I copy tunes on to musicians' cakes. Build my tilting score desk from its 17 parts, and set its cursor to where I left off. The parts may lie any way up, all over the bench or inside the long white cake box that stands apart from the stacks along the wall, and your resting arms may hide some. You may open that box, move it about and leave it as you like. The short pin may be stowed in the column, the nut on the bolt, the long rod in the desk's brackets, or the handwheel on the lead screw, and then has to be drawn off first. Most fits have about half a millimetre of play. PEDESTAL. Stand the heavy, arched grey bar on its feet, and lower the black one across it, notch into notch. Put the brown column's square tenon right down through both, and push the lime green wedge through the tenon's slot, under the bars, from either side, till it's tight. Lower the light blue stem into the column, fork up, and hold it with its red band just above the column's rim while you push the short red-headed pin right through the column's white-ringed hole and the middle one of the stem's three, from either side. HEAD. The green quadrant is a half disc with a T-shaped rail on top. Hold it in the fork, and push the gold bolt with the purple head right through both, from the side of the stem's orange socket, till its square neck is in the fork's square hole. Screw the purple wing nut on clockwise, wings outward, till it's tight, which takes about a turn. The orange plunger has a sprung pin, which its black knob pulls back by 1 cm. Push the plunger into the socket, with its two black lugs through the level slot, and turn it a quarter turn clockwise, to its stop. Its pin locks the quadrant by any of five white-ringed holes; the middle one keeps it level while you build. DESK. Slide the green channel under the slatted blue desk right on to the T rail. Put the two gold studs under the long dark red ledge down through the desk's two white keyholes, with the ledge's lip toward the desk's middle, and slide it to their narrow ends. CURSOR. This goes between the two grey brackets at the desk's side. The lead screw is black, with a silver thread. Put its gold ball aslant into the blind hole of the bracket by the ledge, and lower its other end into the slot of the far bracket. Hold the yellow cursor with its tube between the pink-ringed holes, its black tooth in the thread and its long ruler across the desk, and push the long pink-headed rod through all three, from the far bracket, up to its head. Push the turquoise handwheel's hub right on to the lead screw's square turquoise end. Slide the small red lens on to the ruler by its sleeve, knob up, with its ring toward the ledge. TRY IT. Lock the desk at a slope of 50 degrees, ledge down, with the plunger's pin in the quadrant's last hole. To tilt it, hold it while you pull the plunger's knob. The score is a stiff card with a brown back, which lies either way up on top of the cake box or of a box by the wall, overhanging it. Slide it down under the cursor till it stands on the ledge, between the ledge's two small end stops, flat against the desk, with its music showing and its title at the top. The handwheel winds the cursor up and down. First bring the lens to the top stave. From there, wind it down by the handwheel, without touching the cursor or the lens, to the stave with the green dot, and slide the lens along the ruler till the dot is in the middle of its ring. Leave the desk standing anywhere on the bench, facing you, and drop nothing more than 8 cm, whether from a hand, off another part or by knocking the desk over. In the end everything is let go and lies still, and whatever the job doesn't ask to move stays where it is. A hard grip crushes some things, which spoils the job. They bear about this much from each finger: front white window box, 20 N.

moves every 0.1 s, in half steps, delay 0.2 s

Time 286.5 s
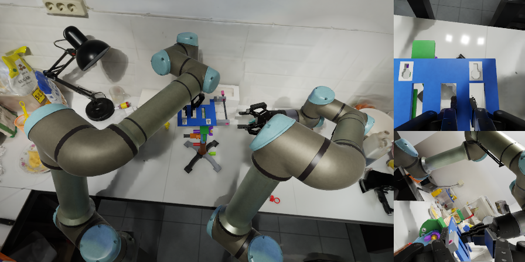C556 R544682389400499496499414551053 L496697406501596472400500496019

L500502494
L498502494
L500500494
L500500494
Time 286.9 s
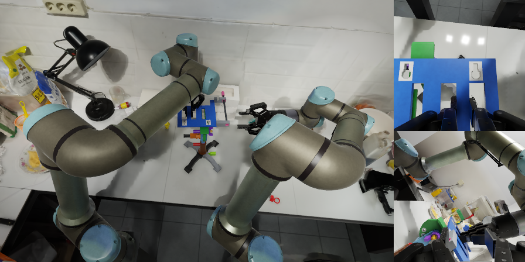C556 R544682389400499496499414551053 L495697405501596472400500497019

L500500494
L500502494
L502502494
L502502494
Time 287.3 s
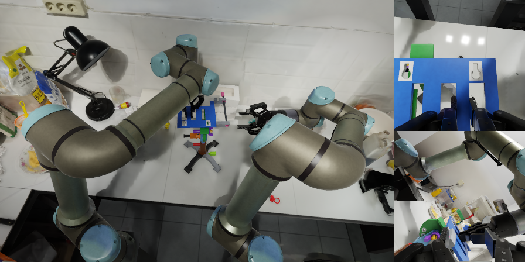C556 R544682389400499496499414551053 L495697404501596472400500497019

L500502494
L500502496
L500500494
L500500494
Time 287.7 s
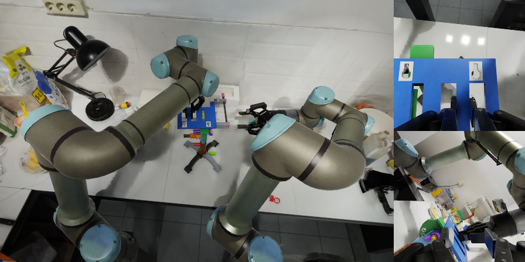C556 R544682389400499496499414551053 L496698403501596472400501497019

L500500494
L500500494
L500500494
L500502494
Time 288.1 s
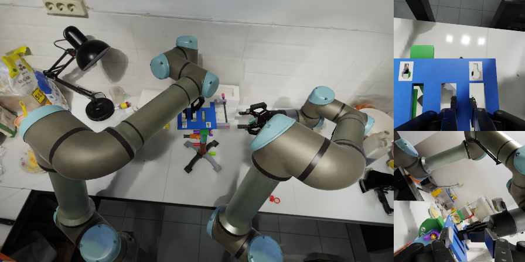C556 R544682389400499496499414551053 L496698403501596472400501497019

L500502494
L500500500
hold
hold
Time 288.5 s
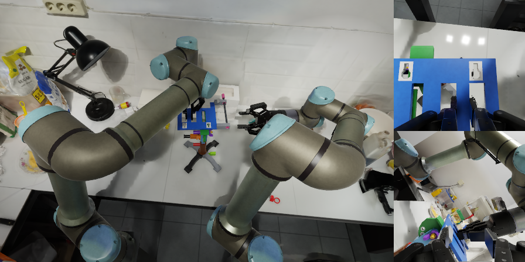C556 R544682389400499496499414551053 L496698402501596472400501497019

hold
hold
hold
hold
